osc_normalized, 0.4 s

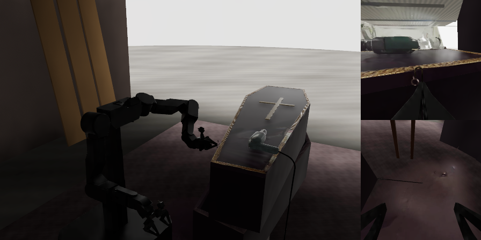R 603 -258 -270, 85 -7 -52, 0 -99 13, 99. L 599 283 -17, 98 -9 19, -8 -100 -1, 0. Base. Camera 1370 -1289 774, -51 79 -34, 84 55 0

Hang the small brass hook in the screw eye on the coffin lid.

[0.000, 0.000, 0.000, 0.000, 0.000, 0.000, -0.98, 0.035, 0.009, -0.037, -0.001, 0.001, -0.002, 1.00, 0.000, 0.000, 0.000]
